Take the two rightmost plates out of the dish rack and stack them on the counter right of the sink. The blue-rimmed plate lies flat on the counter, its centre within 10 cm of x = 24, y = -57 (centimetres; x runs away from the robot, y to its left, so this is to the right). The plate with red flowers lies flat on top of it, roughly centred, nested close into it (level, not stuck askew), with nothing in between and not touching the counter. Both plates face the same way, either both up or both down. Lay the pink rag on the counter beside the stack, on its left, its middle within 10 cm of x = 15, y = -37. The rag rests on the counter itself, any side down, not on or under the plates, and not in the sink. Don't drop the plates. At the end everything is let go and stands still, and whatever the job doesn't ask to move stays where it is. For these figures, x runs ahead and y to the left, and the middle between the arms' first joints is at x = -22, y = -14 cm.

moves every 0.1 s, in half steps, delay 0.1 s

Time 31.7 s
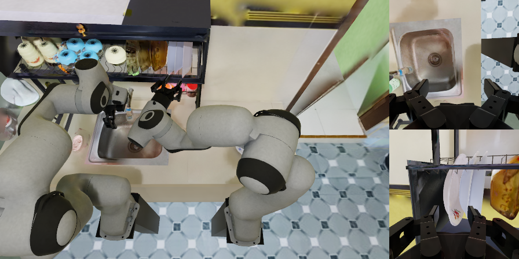C561 R480676414539501592408498539045e546615303 L414707379499600500494500400085e410621261

hold
R515502517
R527504536
R534504547
R532508551
R524510548
R515510541496496502500
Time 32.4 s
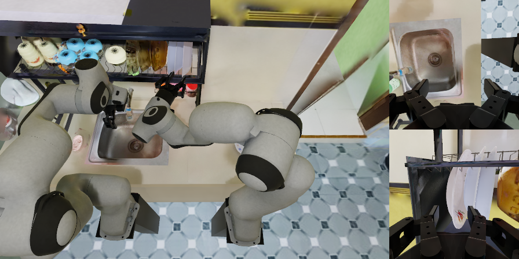C561 R486675420540499591409498540045e546615304 L414707379499600500494500400085e410621261

R511508537496496502500
R507506538494496502500
R505506540494496502495
R508506542494496502495
R507506540494496502480
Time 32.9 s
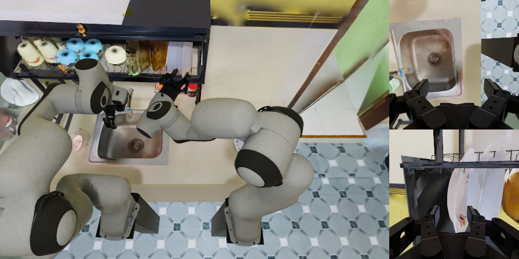C561 R488675424541498591409498541042e547616306 L414707379499600500494500400085e410621261

R507506540494496502483
R505506536496496502487
R503504534496496502500
R500506526494496502500
R498506518494496502500
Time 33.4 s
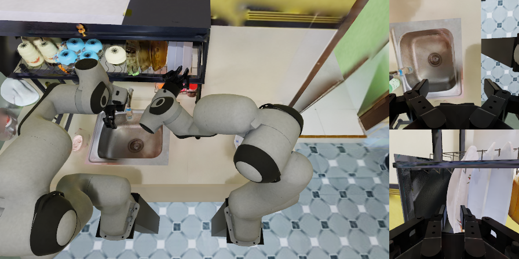C561 R491676430541498591409498541023e547616308 L414707379499600500494500400085e410621261

R495504514494496502477
R495502512496494502477
R495502512496494502481
R497504510496496502490
R503504508
